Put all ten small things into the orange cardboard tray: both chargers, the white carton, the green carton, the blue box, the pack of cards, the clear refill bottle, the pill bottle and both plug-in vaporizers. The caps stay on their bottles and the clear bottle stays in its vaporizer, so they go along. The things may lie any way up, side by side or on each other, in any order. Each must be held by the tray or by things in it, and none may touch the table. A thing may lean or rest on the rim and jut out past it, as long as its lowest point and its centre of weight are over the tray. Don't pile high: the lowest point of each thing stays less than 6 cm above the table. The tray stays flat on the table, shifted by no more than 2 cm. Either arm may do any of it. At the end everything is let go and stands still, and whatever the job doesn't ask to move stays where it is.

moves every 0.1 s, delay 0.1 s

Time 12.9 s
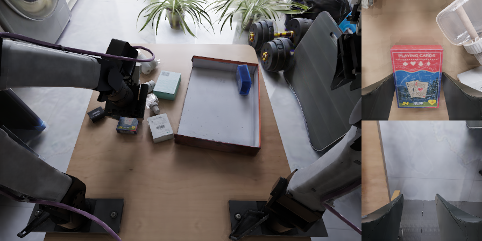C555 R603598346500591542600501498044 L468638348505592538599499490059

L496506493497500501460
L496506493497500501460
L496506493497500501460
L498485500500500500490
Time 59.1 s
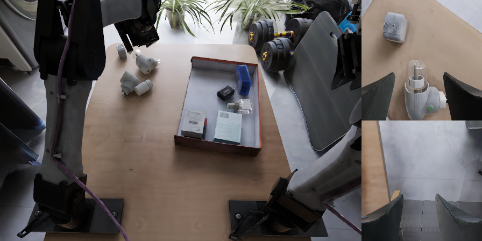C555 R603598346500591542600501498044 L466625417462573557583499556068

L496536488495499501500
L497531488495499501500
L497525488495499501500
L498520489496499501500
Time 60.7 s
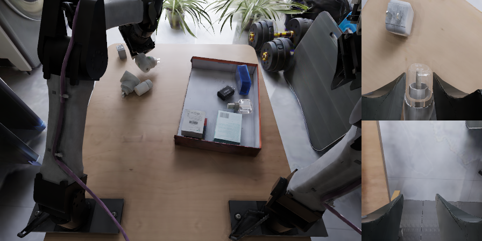C555 R603598346500591542600501498044 L468626412459575552582505557035

L564466446505504498490
L564479438503503498490
L561487438503502498490
L558487439503500498490
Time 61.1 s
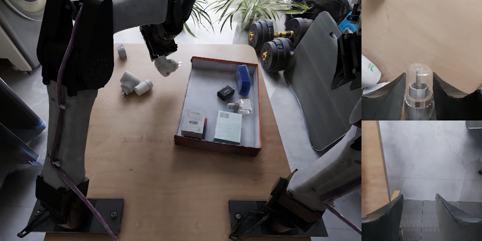C555 R603598346500591542600501498044 L490621395464575556587504550035

L560485442504500498490
L564483447506499496490
L559485454507499495490
L554489462508498494490
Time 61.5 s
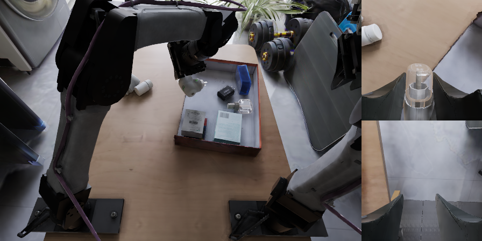C555 R603598346500591542600501498044 L511619376467575558589505545035

L531517469504497498490
L513541475501497502490
L499547483499497504490
L492545487498498505490
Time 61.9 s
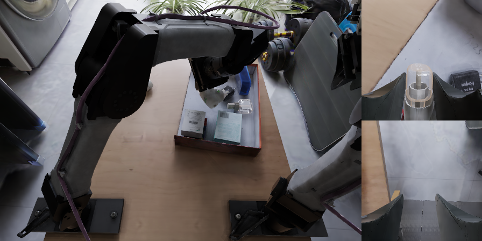C555 R603598346500591542600501498044 L521627369468574560588501547035

L492531490499499504490
L493519491500500503490
L493514491499500503490
L493515490498500503490
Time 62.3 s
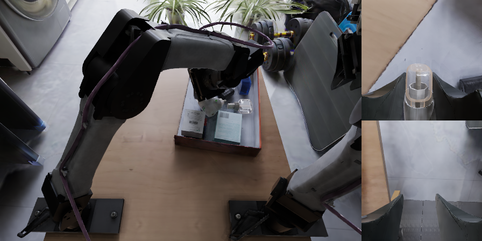C555 R603598346500591542600501498044 L520632369467573560588501547035

L493515490498500503490
L493514490498500503490
L493515490497499503490
L493515490497499502490
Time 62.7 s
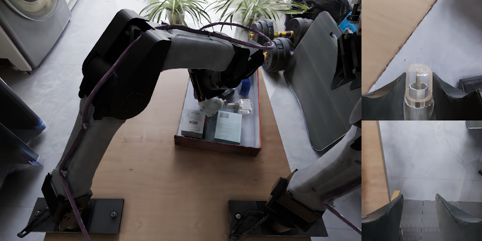C555 R603598346500591542600501498044 L520632369467572561588501547035

L493515490497499502490
L493515490497499502490
L499505495499499501523
L505495500500499499523
L505494500500500499520
L504492499
L501481496500500499500
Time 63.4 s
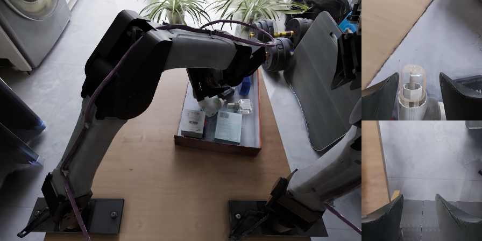C555 R603598346500591542600501498044 L522631370468572562588498547056

L501467495500500498500
L502452496
L502441496502500497500
L497446500502499496500
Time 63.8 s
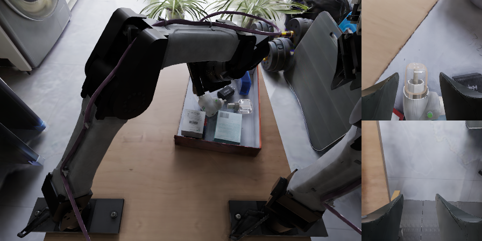C555 R603598346500591542600501498044 L522622370466572560588502548056

L492455503503498495500
L469474502499495496500
L450486501496493497500
L430491502493490497517
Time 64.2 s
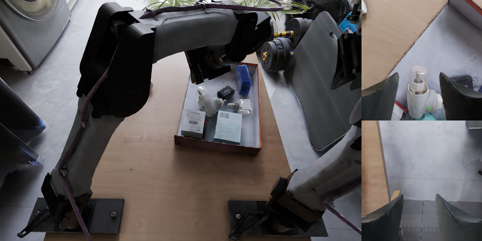C555 R603598346500591542600501498044 L515615372464573558585500552056

L423493504491490496517
L422497503491490494519
L424499502491491493509
L439511498491494494505
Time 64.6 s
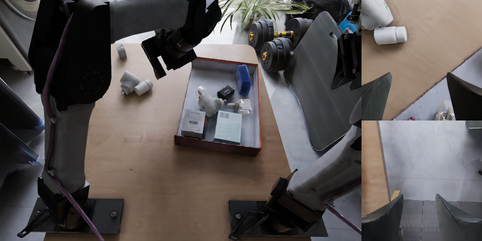C555 R603598346500591542600501498044 L488615379459579546575500567082

L452522496492497495500
L473523490492500497500
L487518486493502498500
L498507488496503498500
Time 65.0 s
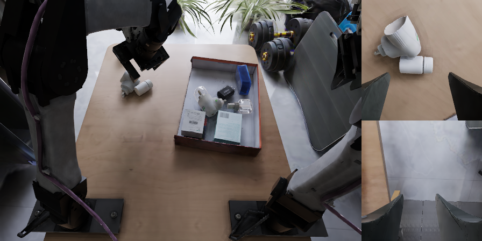C555 R603598346500591542600501498044 L475622381459582539570501571082

L500503488497503498500
L501501488497503499500
L500500488498502499500
L500499488498502499500
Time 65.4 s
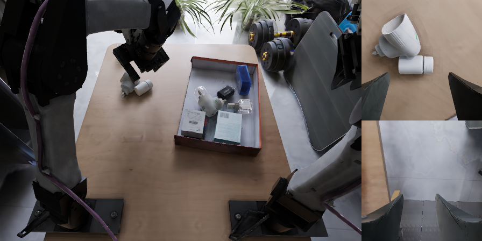C555 R603598346500591542600501498044 L475623381460583539571501571082

L500499488498502499500
L500498489
L500498489
L500498489
L499498489
L500498489
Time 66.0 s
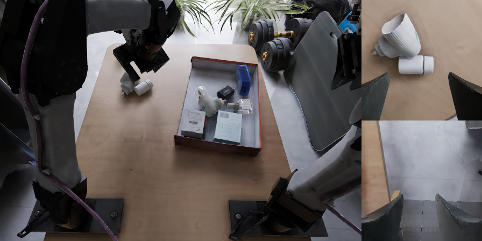C555 R603598346500591542600501498044 L475624380460583538571502570082

L500496491
L500494493
L500494493
L501494493
L501494494
L500494493
L500494493
L501494494
L501493494
L501493494
L501493494
L501493494
L501493494
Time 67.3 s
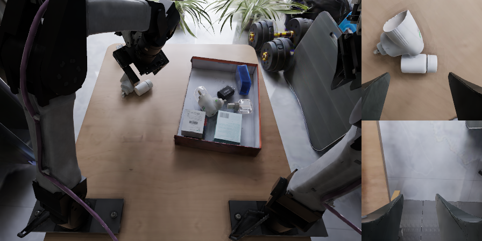C555 R603598346500591542600501498044 L475625379460584538571502570082

L500494495
L500497496
L500500497
L500502498
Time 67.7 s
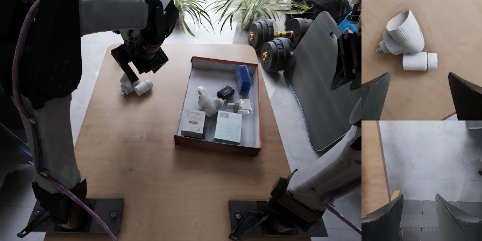C555 R603598346500591542600501498044 L475623378461584539572501570082

L499502498
L502515494498501501500
L504527491497502502500
L503535491497501502500
L504538493497501502500
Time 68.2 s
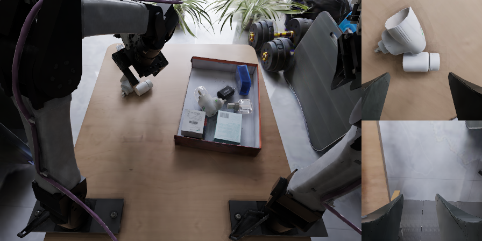C555 R603598346500591542600501498044 L475627377462584539572500569082

L502536494497501502500
L500535494496501502500
L500534493495500503500
L500533493495500503500
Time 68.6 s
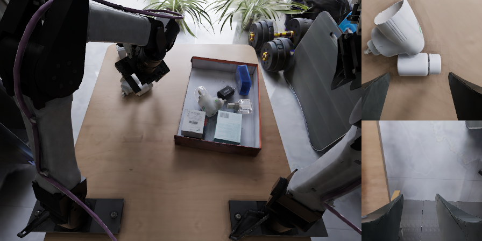C555 R603598346500591542600501498044 L476633377463583541572499569082

L500530494495500503500
L500526493495501503500
L500521494496501502460
L500518494496500502460
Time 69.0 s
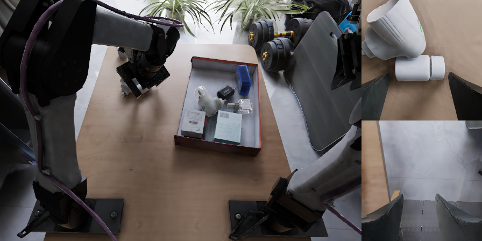C555 R603598346500591542600501498044 L476637377462583540572499569065

L500517494496500502460
L500517494496500502460
L500517494495500503460
L500517494495500503460
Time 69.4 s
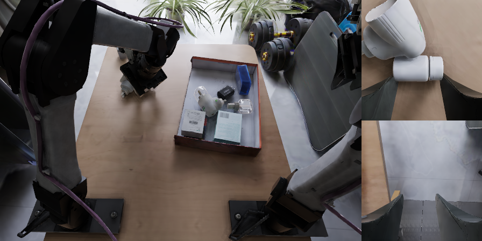C555 R603598346500591542600501498044 L476637377463583540572499569057

L503490500499500501490
L506464506502501499490
L508449509504501498490
L510437514507500497490
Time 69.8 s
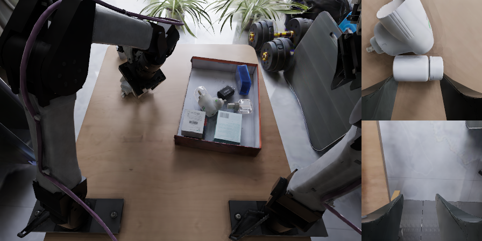C555 R603598346500591542600501498044 L475632375461584537572503569057

L514449513506503498490
L517468512504506499490
L534489513501515500490
L549499516499524502490
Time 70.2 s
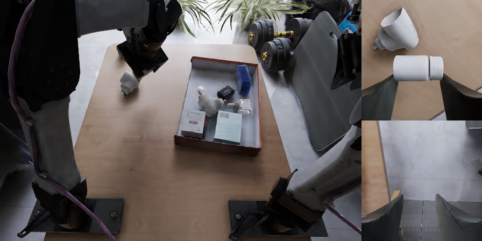C555 R603598346500591542600501498044 L479619379465583543576498565057

L567504521498533502490
L577511523497539503490
L580512523496542504490
L580511523497544504490
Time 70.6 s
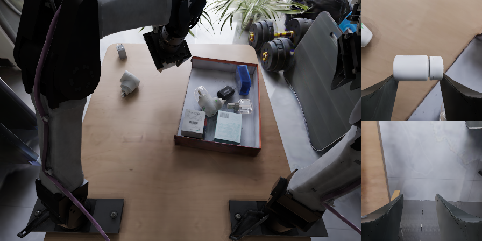C555 R603598346500591542600501498044 L502618386483583553594497535057

L576514522498542504490
L572519519497540504490
L554541510495533505490
L537562502494526505490
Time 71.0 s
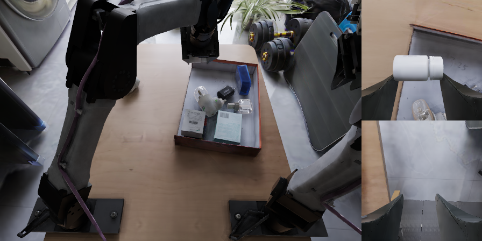C555 R603598346500591542600501498044 L524620393504582556600498496057

L520565497494516505490
L508562493494509505490
L503551491494505504490
L502541492495504503490
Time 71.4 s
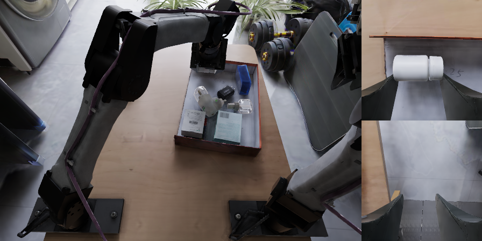C555 R603598346500591542600501498044 L528633393509583555599500484057

L503532493495503503490
L503527493496502503490
L503525493496502503490
L502524494496502502490
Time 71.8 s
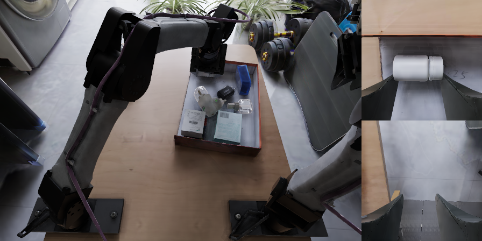C555 R603598346500591542600501498044 L528635393509584554599500483057

L502525494496502502490
L502524493496501503490
L502524493496501503490
L502523494496501502490
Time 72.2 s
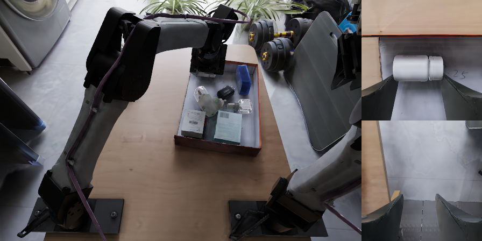C555 R603598346500591542600501498044 L528635393510584554599500483057

L502523494496501502490
L502523494496501503490
L502523494496501503490
L502523494496501502490
L503523494496501502490
L502523494496501502490
L502523494496501502490
L502523494496501503490
L502523494496501503490
L502523494496501502490
L502523494496501502490
L502523494496501502490
L502523494496501503490
L502523494496501503490
L503520494496501502490
L503520494496501502490
L504501500499501500516
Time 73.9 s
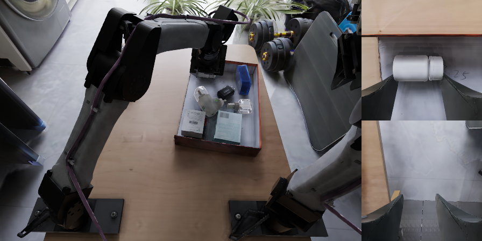C555 R603598346500591542600501498044 L528636393509584554599500483057

L506483505501501498516
L506481505501501498514
L508481508503501497500
L506477505502500498500
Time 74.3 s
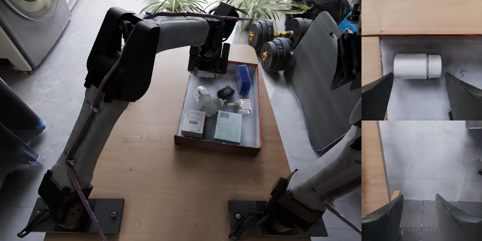C555 R603598346500591542600501498044 L529634393510584554598500483072

L504470503
L504452506503500497500
L503441507503500497500
L486449511503497497500
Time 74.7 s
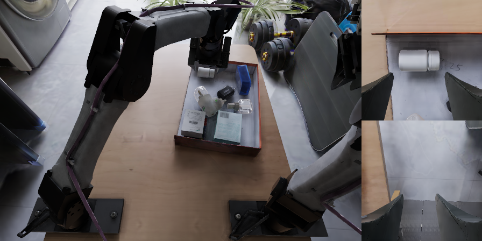C555 R603598346500591542600501498044 L527624392508586551598502483072

L472462516504494498500
L446481520503489499500
L428485526504485499500
L419485530506483499493
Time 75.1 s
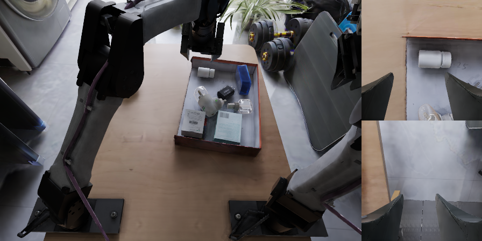C555 R603598346500591542600501498044 L515619398504584554600500492072

L418484531507483500493
L419485529507484501489
L420487527507484501493
L420492527506485502491
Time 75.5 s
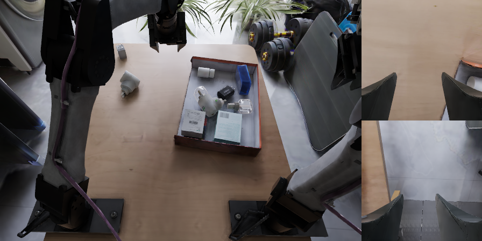C555 R603598346500591542600501498044 L489618409494581558599499511059

L421497528505484503495
L423493529506485503500
L425492531507485503500
L437494527506487503500
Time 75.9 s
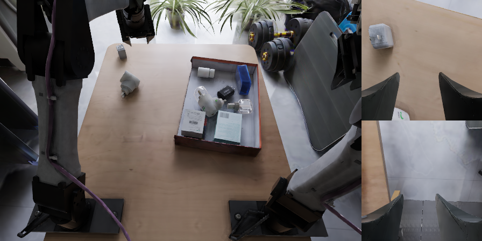C555 R603598346500591542600501498044 L463617418483578561596499528055

L448498524504489503500
L468504517502493502500
L483507512501496502500
L492506508
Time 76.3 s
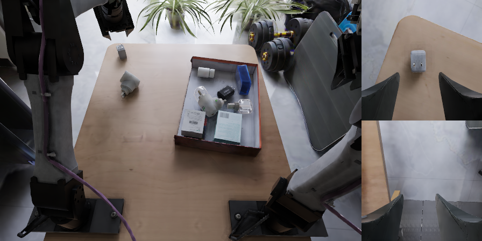C555 R603598346500591542600501498044 L450616423476575561593499537055

L496503508
L497502508
L497502507
L497502507
L497502507
L497502507
L497502507
L497502507
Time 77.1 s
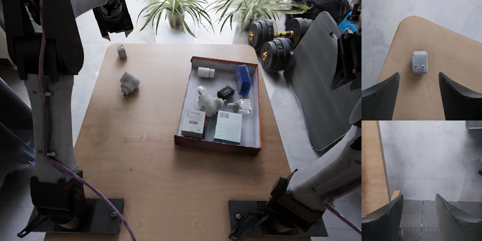C555 R603598346500591542600501498044 L449616424476575561593500538055

L497502506
L498501504
L499500502
hold
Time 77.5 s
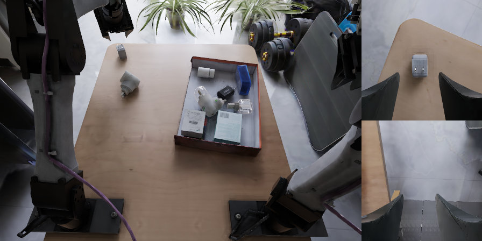C555 R603598346500591542600501498044 L449617425475575561593500538055

hold
hold
hold
hold
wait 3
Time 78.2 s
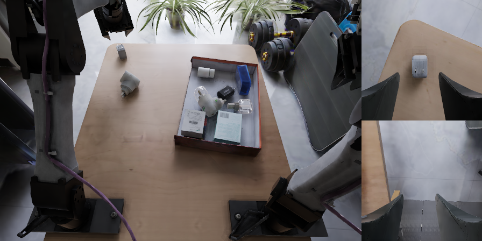C555 R603598346500591542600501498044 L449617425474574562592500538055

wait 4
L498508499
L496517498499501500500
L495535494497501500500
L494554488493501500500
L494554486492500500500
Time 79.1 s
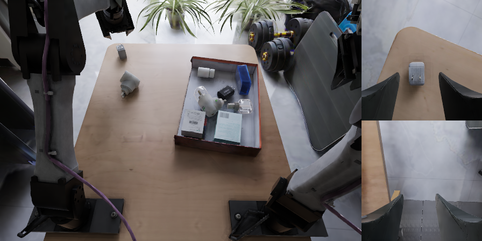C555 R603598346500591542600501498044 L449621428475571565593499538055

L496550486492500500500
L498539488494501500500
L498531489495501499500
L498525489495500499500
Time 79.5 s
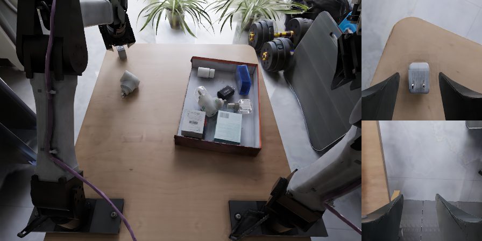C555 R603598346500591542600501498044 L448631427474573564593500537055

L499522489495500499500
L499519489495500499460
L498518488495500499460
L498517489495500499463
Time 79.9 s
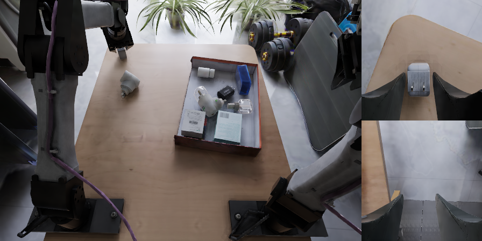C555 R603598346500591542600501498044 L448632427474573563593500537028

L498517489495500499473
L498516489495500499473
L499517489495500499473
L499491494499500499490
L499465499502500499490
L511446496503503499490
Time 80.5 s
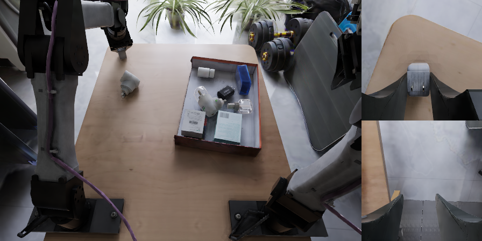C555 R603598346500591542600501498044 L448632426474574562593501537028

L523427496505505498490
L542431487504508498490
L562437479505511498490
L579452474505514498490
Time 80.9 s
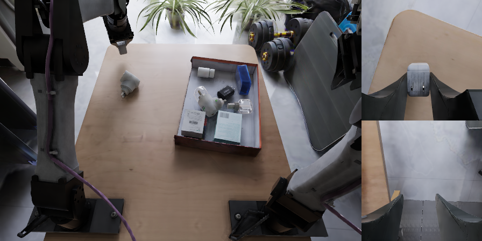C555 R603598346500591542600501498044 L456621422477576561595503532028

L583467469504515498490
L579481464501513498490
L574489463500512498490
L574489467501511498490
